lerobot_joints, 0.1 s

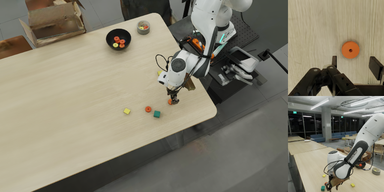R joints 19 29 5 -117 -5 147 41, 545 245 54, -1 0 -100, 25 97 0, 55. Camera 1014 682 1303, -25 -38 -89, -85 53 0
{"j1.pos": 19.1, "j2.pos": 29.5, "j3.pos": 4.8, "j4.pos": -116.9, "j5.pos": -4.7, "j6.pos": 147.2, "j7.pos": 41.5, "grip.pos": 65}

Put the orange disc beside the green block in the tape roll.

{"j1.pos": 19.3, "j2.pos": 29.4, "j3.pos": 4.5, "j4.pos": -117.0, "j5.pos": -4.7, "j6.pos": 147.3, "j7.pos": 41.4, "grip.pos": 64}
